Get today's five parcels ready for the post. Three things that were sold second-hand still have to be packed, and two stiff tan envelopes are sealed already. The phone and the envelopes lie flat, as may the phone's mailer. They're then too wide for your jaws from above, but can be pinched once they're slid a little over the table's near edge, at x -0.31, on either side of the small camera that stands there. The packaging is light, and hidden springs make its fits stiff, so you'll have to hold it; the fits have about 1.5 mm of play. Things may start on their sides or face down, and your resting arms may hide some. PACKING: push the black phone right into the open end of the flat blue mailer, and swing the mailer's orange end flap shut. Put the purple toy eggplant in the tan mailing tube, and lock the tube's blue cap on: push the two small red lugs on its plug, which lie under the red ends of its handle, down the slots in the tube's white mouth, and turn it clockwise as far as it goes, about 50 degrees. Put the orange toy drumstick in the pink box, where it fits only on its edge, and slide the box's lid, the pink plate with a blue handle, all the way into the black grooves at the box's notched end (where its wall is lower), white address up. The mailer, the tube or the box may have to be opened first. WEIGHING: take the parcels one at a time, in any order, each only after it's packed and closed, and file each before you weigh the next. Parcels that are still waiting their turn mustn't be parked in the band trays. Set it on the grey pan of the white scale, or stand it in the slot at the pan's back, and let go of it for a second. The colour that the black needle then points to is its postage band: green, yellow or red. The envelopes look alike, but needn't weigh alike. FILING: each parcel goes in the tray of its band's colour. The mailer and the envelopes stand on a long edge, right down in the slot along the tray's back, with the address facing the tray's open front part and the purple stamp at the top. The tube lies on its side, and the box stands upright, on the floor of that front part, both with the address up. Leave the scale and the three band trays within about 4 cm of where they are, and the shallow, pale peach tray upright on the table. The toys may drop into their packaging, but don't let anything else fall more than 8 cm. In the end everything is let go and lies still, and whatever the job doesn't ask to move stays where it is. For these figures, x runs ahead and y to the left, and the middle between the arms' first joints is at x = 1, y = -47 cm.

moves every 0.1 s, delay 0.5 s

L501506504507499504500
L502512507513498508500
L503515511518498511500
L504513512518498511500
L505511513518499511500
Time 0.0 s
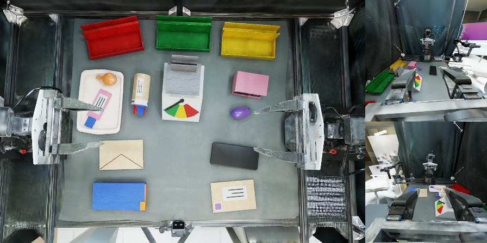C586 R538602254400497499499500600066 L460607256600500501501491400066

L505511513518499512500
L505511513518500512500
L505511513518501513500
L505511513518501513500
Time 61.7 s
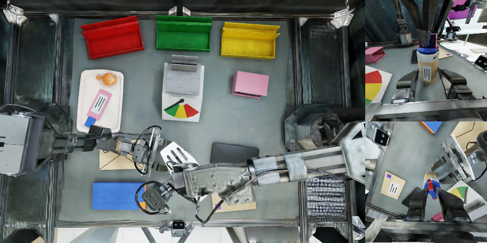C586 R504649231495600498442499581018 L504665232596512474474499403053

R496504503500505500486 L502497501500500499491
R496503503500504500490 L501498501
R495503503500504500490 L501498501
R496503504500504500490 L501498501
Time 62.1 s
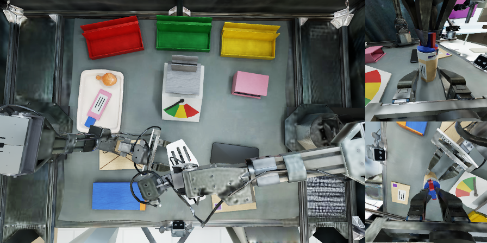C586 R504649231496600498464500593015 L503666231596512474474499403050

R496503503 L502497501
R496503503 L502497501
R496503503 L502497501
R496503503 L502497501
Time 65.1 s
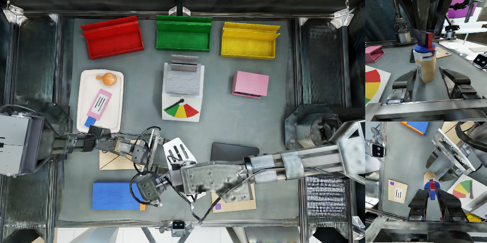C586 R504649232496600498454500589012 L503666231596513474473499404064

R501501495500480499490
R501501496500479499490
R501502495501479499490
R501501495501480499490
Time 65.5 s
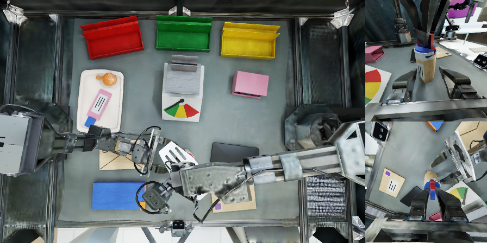C586 R504649232498600499433500575012 L503666231596513474474499404064

R501501495501480499490
R502502496500487499490 L505498498
R501502496500494499490 L508499497500499501500
R501501496 L510498496
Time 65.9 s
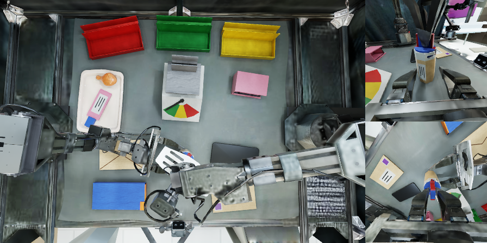C586 R504649232499600499417499555012 L503666231596513474474499404064

R501501496 L510498495
R501501496 L509498496501499501500
R501501495 L508499496
R501502497 L507499496
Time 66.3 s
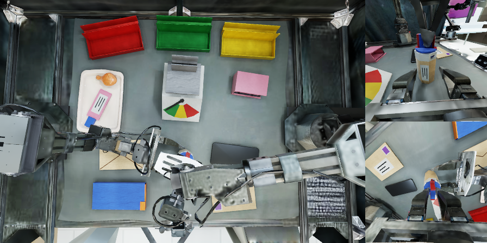C586 R504649232499600500408499539012 L504666232596513474474499403064

R501502497 L505499496
R502502497 L502499498
R501502498 L500500498
R501501498
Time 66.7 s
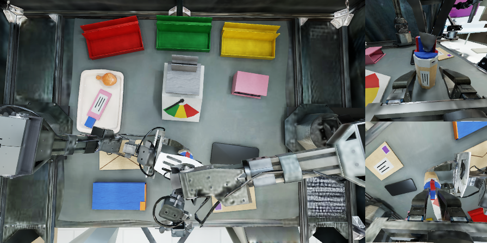C586 R504649232499600500407499538012 L507665231596514475475499403064

R501501498 L500500498500501500476
R501501498 L500500498500500501476
L500500497500501501486
L500500497500501500487
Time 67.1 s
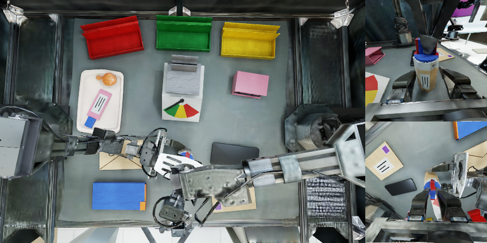C586 R504649231499600500407499538012 L509665230596514476476499403064

L500501497500501500487
L500500497500501500487
R500502500500497500490 L500500497
R501503501500493500490 L499500497
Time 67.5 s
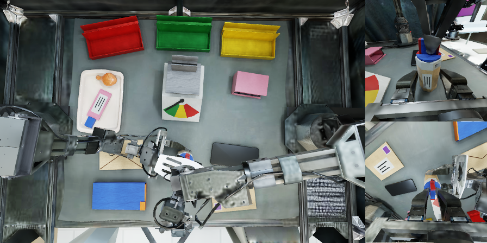C586 R504649231499600500407499537012 L509665231596515476476499403054

R501506500500494500490 L499500498
R501508500500496499490
R501507501
R501507501
R501507501
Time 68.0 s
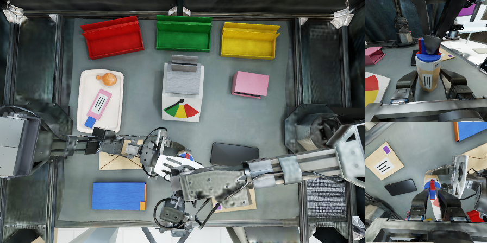C586 R504649231499600500406499535012 L509665231596515476476499403054

R501507500
R501507501
R501508501
R502508501
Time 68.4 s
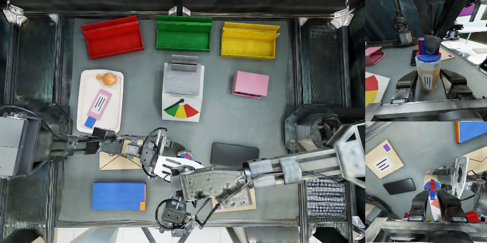C586 R504649231499600500405499532012 L509665231596515476476499403053

R502508501
R501507500
R502507501
R501507501
R501507502
R501508502
R501507502
R502507501
R501507502
R501507501
R501507501499507500490
R502508501498515500490
R501507502499517500490
R501507502499515499490 L501500502
R502507503500514499490 L501500502
R502507503500514499490 L501500503
R502507503500514498490 L501500503
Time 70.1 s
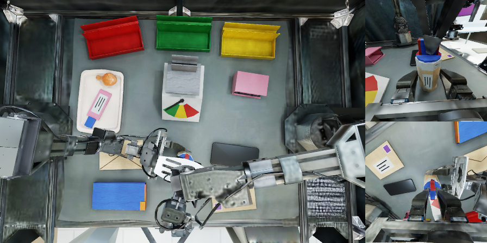C586 R504649230498600499407499536012 L509665230596515475475499403053

R502507503500514498490 L501501502
R502507503500517498490 L501500503
R502505503500520498490 L501500503
R502506503500521498490 L501500502
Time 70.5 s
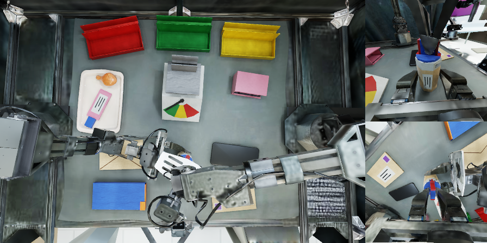C586 R504649230497600499414498551012 L509665230596515475475499403053

R502505503500522498490 L501500502
R501505503500523498490 L500500502
R501505503500523498490 L501500502
R502505502500522498490
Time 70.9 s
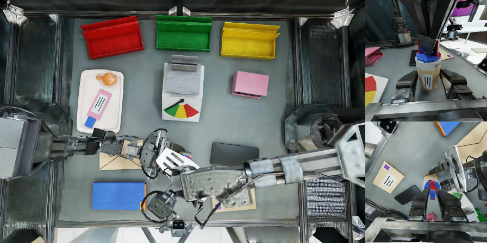C586 R503649230497600499425498566012 L509665230596515475475499403053

R501504503500522499490 L501500502
R501503503500522499490
R501504503500522499490
R502504502500514498490
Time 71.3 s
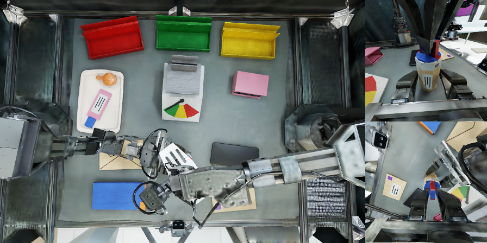C586 R503649230497600499445499584012 L509665230596515475475499403053

R501503502500507499490
R502504502500504498490
R501503502500504499490
R501503502500504499490
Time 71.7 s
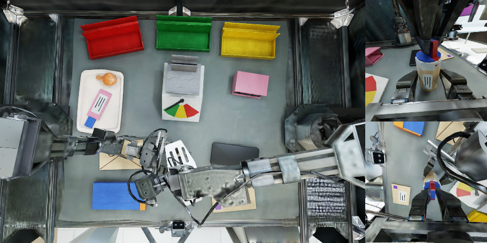C586 R503649230497600499470500595012 L509665230596515475475499403053

R501503503501503499490
R501503502500503499490
R501503502500503499490
R501503502500503499490
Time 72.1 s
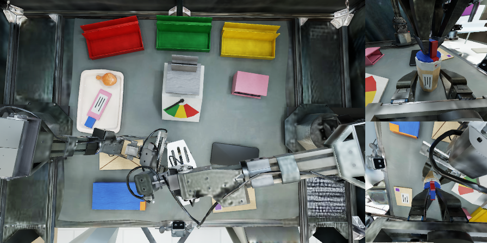C586 R503649230497600499476500597012 L509665230596515475475499403053

R501504502500503499490
R501503502500503499490
R501503502500503499490
R502504502500503499490
R502504502500508499490
R501503503500513499490
R502504502500504499514
R502504502500493499500
R501503503501493499519
R501500502500497500511
R501500500500499500506
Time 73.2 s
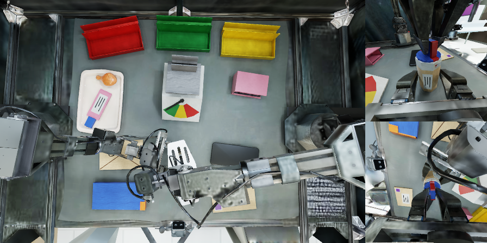C586 R503649230497600499479500598012 L509665229596515475475499403053

R502501498
hold
R501500498
R505486499
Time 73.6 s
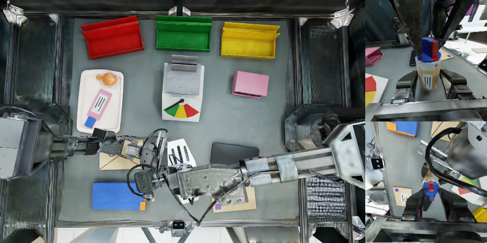C586 R503650231498600500477500597031 L509665230596515475475499403053

R509471500501501500500
R508467500
R515467504502504506500
R525471510503507509500
R534475513504508510500
R522482510503505507500
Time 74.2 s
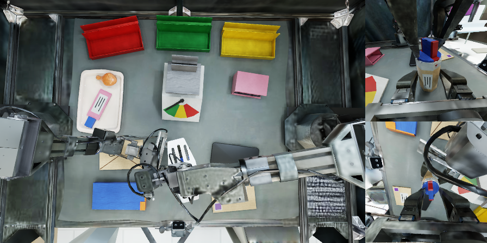C586 R505650232500600500476500597034 L509665230596515475475499403053

R523485510503505506500 L499489503501499501490
R530487511504507506500 L499477505502499503490
R535485513504508508500 L499466507503499503490
R523486510503505507500 L498475506502499502490
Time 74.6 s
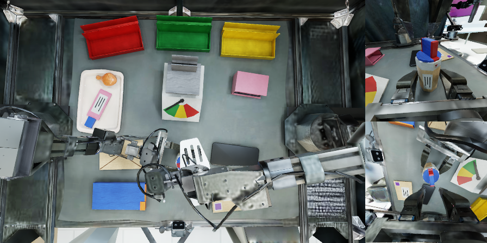C586 R513643233498600503481497598034 L509665230596515475475499403053

R522491513505508508500 L497478517506497507490
R525495517507512510500 L495479526510495513490
R518495513506509508500 L496482522508496509490
R508499513507509509500 L496483524508496511490
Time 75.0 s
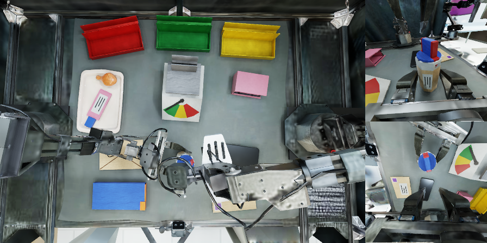C586 R523640236494600507489492599034 L509661230595517476475500403053

R503504517508513511500 L497481527509495514490
R502506519509515512500 L499475532511495516490
R502506520510516512500 L499476534511494516490
R502507520511516512500 L498478534510494517490
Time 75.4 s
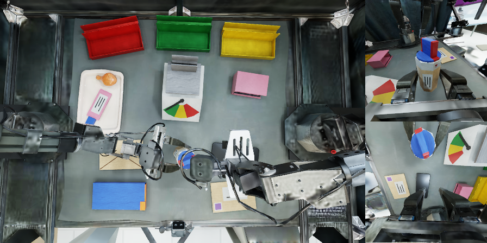C586 R533639240488598514501486599034 L508653236594528481479504402053

R502507520511515512500 L498480531509494518490
R502506520511515512500 L498482531508495519490
R503506521511515512500 L499482531508495519490
R502507520511515512500 L498483530506495519490
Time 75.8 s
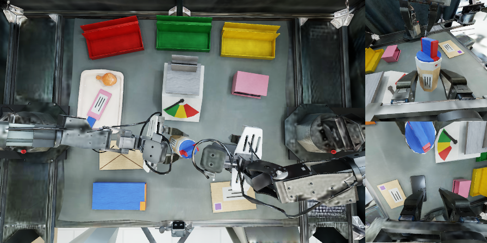C586 R535642245481595526520478595034 L506649245588547490483511402053

R502508520511515511500 L498485529506495519490
R503510520511515510500 L498491528505495521490
R504510520511515510500 L498493527504495521490
R504510521512515510500 L498494526504495521490
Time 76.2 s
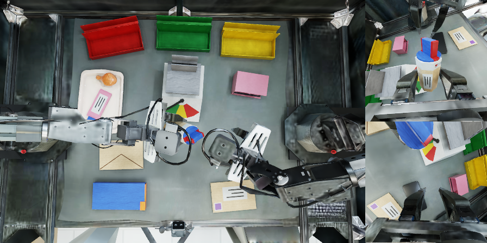C586 R537645252476588542543471586034 L504644256574568502486518403053

R504509521512515510500 L498496526503495521490
R503509521512515510500 L498496526503495521490
R504509521512516510500 L497497526502494522490
R504509521512516510500 L497497526501494522490
